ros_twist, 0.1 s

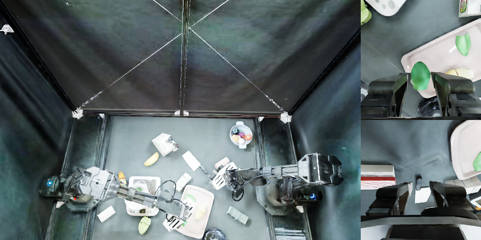R 79 -156 56, 21 39 -89, -69 71 15, 30. L -129 -4 88, -1 -2 -100, 71 -71 0, 32. Camera -228 13 1254, 45 -1 -89, 2 -100 1

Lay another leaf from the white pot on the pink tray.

right_twist: {linear: {x: 0.000, y: 0.000, z: 0.000}, angular: {x: 0.00, y: 0.00, z: 0.00}}
right_gripper: {position: 0.030}
left_twist: {linear: {x: -0.001, y: -0.003, z: -0.064}, angular: {x: 0.00, y: 0.00, z: 0.00}}
left_gripper: {position: 0.030}
